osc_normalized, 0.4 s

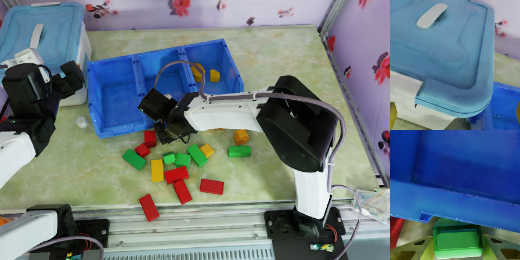R 282 40 25, 40 17 -90, 41 -91 2, 34. L 368 334 198, 92 22 -33, 30 -93 22, 93. Camera -106 -15 707, 50 -2 -87, -5 -100 0

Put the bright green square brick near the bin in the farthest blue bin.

[-0.045, -0.013, 0.164, 0.009, -0.006, 0.001, 1.00, 0.000, 0.000, 0.000, 0.000, 0.000, 0.000, -1.00]
